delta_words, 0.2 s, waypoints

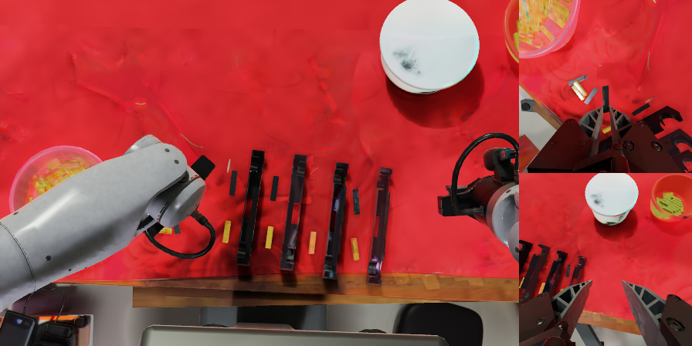R 303 923 151, -4 94 34, 99 0 11, 43. L -114 1024 141, 1 100 2, 65 -2 76, 9. Camera 1086, 0 98 19, 100 0 0

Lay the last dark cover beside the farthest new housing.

R right 0 open 1 L right 4 up 1 tipaway 0 close 4
